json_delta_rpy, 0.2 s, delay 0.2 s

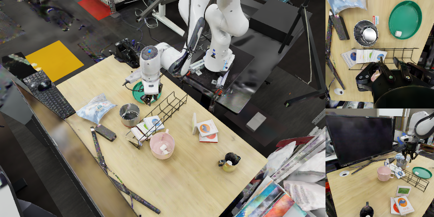R 554 -53 171, -2 -3 -100, -100 3 2, 45. Camera 1074 466 1150, -44 -37 -82, -65 76 0

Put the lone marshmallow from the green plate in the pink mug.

{"arm": {"position": {"x": -15.3, "y": -21.8, "z": -8.8}, "rotation": {"roll": -0.2, "pitch": -0.2, "yaw": -1.2}}}
